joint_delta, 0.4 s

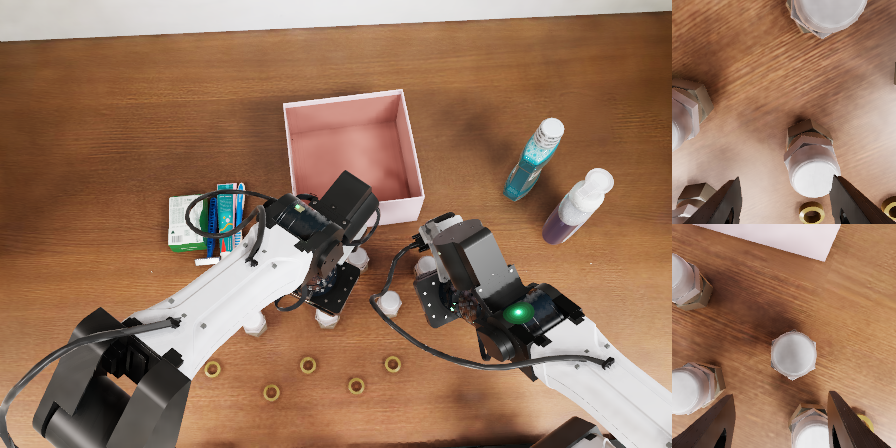R joints 29 68 35 -25 4 6, 257 -117 87, 46 19 -87, 38 -93 0, 44. L joints -40 100 69 -56 -1 -10, 247 49 79, 4 -3 -100, -49 -87 0, 43. Camera 18 17 894, 37 0 -93, -4 -100 -2

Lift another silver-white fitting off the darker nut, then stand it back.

R500500500500500500501 L552500525495496762501
